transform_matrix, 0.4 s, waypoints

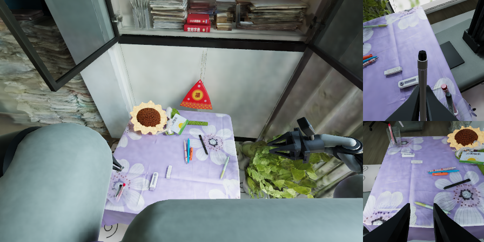R 386 -252 227, 15 91 -38, 99 -16 0, 26. L 330 268 195, -23 -78 -58, -91 39 -16, 7. Base. Camera 63 62 692, 70 -1 -72, -1 -100 0
right matrix: 0.063 0.987 0.147 0.386 0.377 -0.160 0.912 -0.252 0.924 -0.002 -0.382 0.227; gripper: 0.026
left matrix: -0.354 -0.906 -0.232 0.330 -0.492 0.392 -0.778 0.268 0.795 -0.161 -0.584 0.195; gripper: 0.007
base: 0.000 0.000 0.000

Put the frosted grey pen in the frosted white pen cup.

left matrix: -0.060 -0.990 -0.128 0.312 -0.405 0.141 -0.903 0.291 0.912 -0.002 -0.410 0.209; gripper: 0.000
base: 0.000 0.000 -0.001
